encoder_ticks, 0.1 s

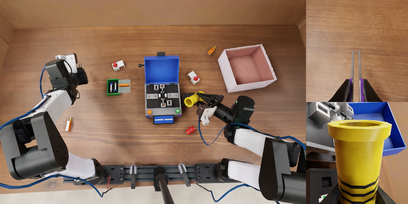R joints -10 86 14 41 -53 -81, 302 -167 94, 65 70 -30, 58 -20 79, 34. L joints 16 100 51 7 6 5, 439 358 89, 74 10 -66, 14 -99 2, 15. Camera 63 31 787, 31 -1 -95, -1 -100 0
1937,3023,2205,2517,1443,1122,34,2227,3188,2632,2126,2118,2109,15

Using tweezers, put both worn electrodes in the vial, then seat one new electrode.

1937,3023,2205,2517,1443,1122,22,2107,3094,2624,2005,2020,2027,13
